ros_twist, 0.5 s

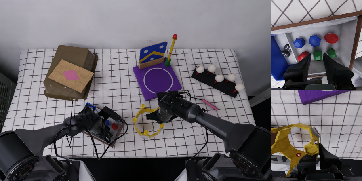R 199 -125 91, -1 -2 -100, 9 -100 1, 5. L 167 148 34, 3 -1 -100, -58 -81 -1, 36. Camera 0 3 850, 41 -2 -91, -1 -100 1

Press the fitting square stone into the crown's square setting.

right_twist: {linear: {x: 0.000, y: 0.000, z: 0.000}, angular: {x: 0.00, y: 0.00, z: 0.00}}
right_gripper: {position: 0.000}
left_twist: {linear: {x: 0.000, y: 0.000, z: 0.000}, angular: {x: 0.01, y: 0.00, z: -0.01}}
left_gripper: {position: 0.010}
